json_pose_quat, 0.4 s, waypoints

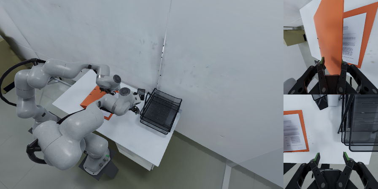R 374 -391 212, 17 2 -99, 4 -100 -1, 87. L 431 -55 173, -3 54 -84, 1 -84 -54, 59. Camera -92 -736 1238, 52 28 -81, 48 -88 0
{"right": {"position": [0.374, -0.391, 0.212], "rotation": [0.007, -0.996, -0.018, -0.084], "gripper": 0.087}, "left": {"position": [0.431, -0.055, 0.173], "rotation": [0.282, -0.959, -0.008, 0.015], "gripper": 0.059}}

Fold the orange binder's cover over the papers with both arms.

{"right": {"position": [0.364, -0.392, 0.220], "rotation": [0.002, -0.996, -0.023, -0.088]}, "left": {"position": [0.445, -0.086, 0.119], "rotation": [0.285, -0.958, -0.019, 0.007], "gripper": 0.086}}
